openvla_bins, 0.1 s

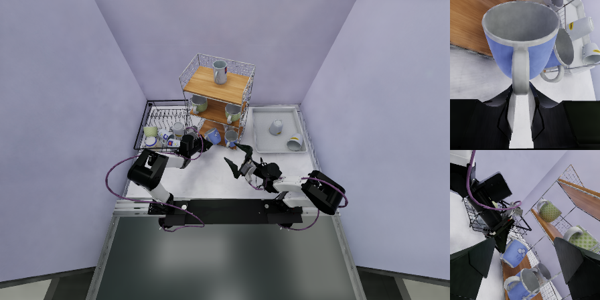R 31 14 802, -87 -47 -11, 48 -82 -31, 91. L -93 -38 1014, 54 -48 69, 73 -14 -66, 15. Camera 956, -1 -50 -87

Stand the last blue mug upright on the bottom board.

128 128 128 128 128 128 255 128 126 136 135 116 130 0
